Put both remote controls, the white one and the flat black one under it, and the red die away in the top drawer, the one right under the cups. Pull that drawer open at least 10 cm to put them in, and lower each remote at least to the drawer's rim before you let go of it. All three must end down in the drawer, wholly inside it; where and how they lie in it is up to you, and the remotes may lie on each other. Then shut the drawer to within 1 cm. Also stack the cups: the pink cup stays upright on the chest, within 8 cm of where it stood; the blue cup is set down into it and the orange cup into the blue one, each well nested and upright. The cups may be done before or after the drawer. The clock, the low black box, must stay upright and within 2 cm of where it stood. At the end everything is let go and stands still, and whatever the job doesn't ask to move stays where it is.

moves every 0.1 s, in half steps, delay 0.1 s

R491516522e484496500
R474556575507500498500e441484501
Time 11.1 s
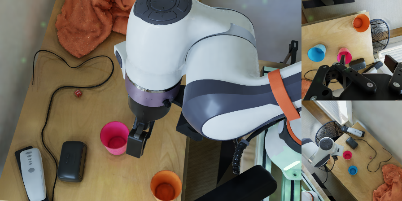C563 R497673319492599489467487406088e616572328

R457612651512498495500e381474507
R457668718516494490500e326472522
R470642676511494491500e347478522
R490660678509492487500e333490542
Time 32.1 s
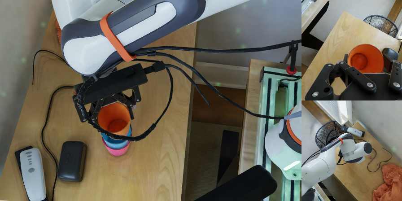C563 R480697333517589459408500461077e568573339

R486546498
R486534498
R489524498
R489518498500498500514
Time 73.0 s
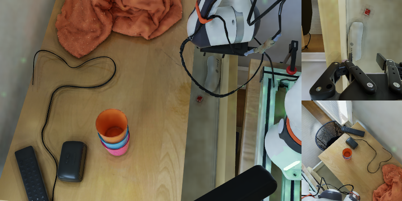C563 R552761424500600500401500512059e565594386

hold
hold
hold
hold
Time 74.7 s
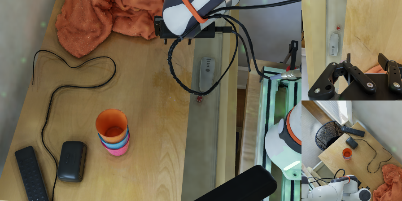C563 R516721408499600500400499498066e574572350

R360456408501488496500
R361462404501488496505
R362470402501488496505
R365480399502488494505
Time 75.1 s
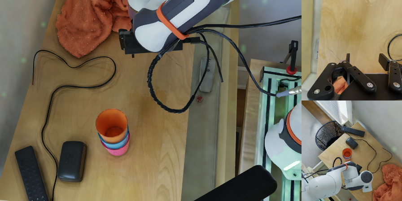C563 R496715394498600500400498491068e572572346

R365490397501488493500
R367500391501488493500
R368506389502488494500
R372514385504488493500
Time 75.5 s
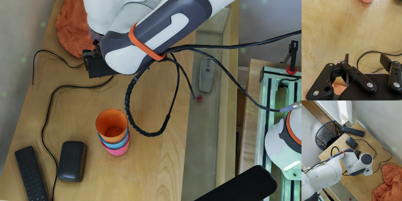C563 R475711377497600499402497482073e565574344

R376518380504488493500
R379522374504488493500
R380526373504488496500
R386532370504488496500
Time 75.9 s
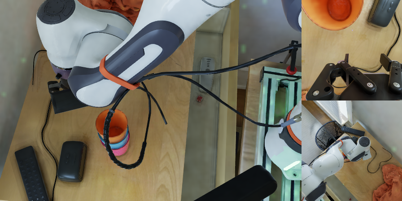C563 R455712354498600498404498472073e553580342

R390538368505488494500
R393542368505488494500
R392544365507488495500
R399544376505490497500
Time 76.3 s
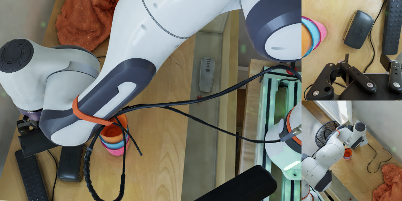C563 R439716332499600498407498464073e541588339

R408540387505492497500
R425532415505496497500
R440526441508498497500
R460516473508500497500
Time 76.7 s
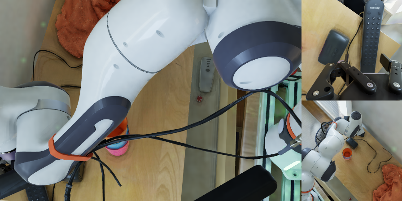C563 R428722314499600497409498458073e531597334

R475508492507502498500
R486502501507504498500
R493500505507504498500
R498498506507504498500
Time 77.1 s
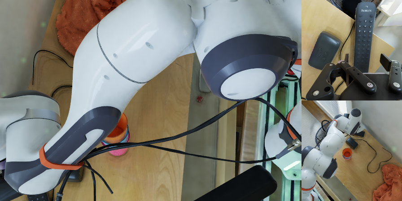C563 R424723311499600497410498457073e528601333

R499500504507504498500
R500500503507502498500
hold
hold
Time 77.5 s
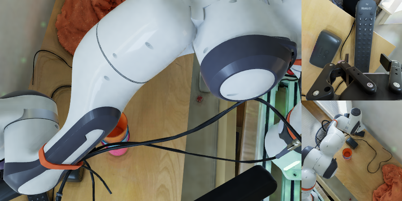C563 R424723312500600500409500458073e528601333

hold
hold
hold
hold
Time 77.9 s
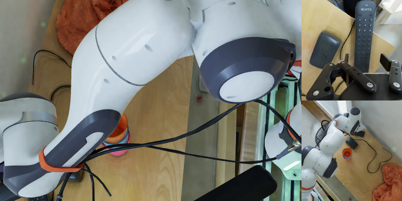C563 R424723312500600501409501458073e527602332

hold
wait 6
R501522493
R502546483
R502566480
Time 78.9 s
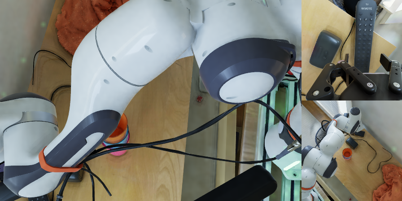C563 R424724312501600501409501458073e527602332

R497576482
R491574486
R487568494
R484546497498502506500
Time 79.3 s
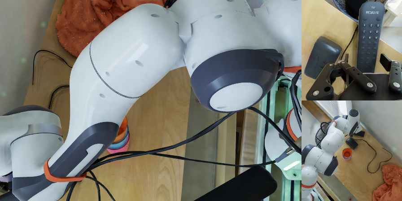C563 R426733309503600501410503457073e525606331

R483524498498502506500
R486510498498502506500
R486500498
R487500497
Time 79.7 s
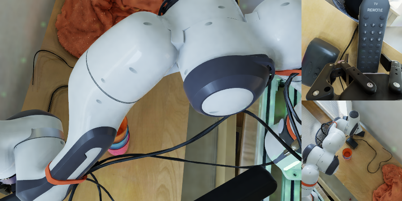C563 R426738310502600501410503457073e523609330

R490502496
R494504498
R497504497
hold
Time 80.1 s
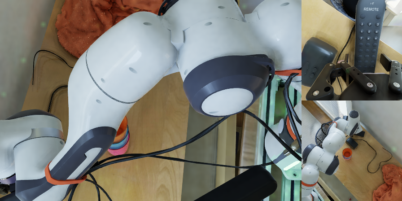C563 R424738309500600500409500458073e523609330

hold
hold
hold
hold
R501498501500500500460
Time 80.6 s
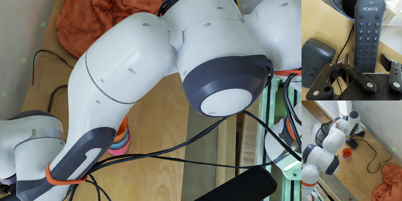C563 R424738309500600500409500458073e522609330

R501498501500500500460
R503498500500500500460
R503498500500500500466
R503498500500500500475
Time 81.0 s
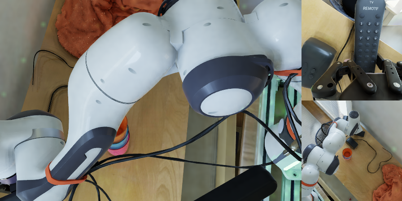C563 R424738309500600500409500458050e522609331

R503498500500500500478
R503498500500500500478
R503498500500500500478
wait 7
R503470500
R503442500
R506386502
R510338506
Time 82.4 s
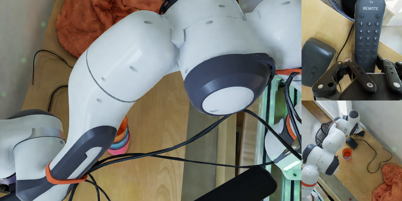C563 R423737309499600500409499458049e523609331

R534310525
R555300538
R592324562498506493490
R620350582498512493490
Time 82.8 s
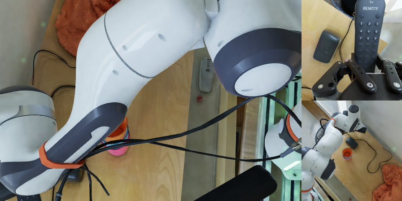C563 R424710312497600502409498459049e533595333

R645390601497514492490
R660420612497514495490
R669442617496514496490
R670452618496514496490
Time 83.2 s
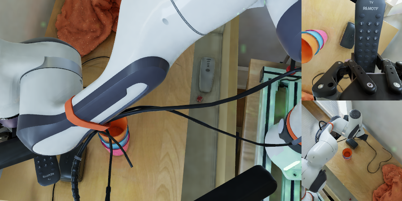C563 R438695325499600502406500467049e548582335

R665460619494514500490
R659462616495512503490
R655468615495512506490
R653470614495512506490
